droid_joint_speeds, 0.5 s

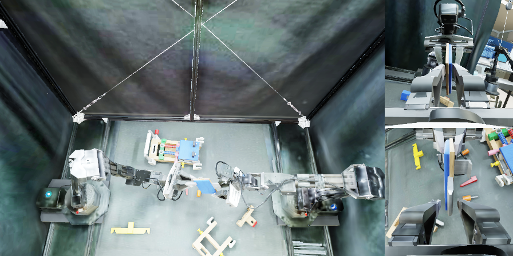R joints -5 -23 43 10 23 10, 14 -91 199, 0 72 -70, 93 -25 -27, 25. L joints 16 19 45 -154 82 -28, 43 -8 222, -18 -94 28, -93 26 27, 11. Camera -215 28 1236, 44 -2 -90, 1 -100 3

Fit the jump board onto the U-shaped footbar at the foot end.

[0.00, -0.26, 0.00, -0.06, 0.25, 0.07, 0.58, 0.00, 0.00, 0.00, 0.00, 0.00, 0.00, 1.00]
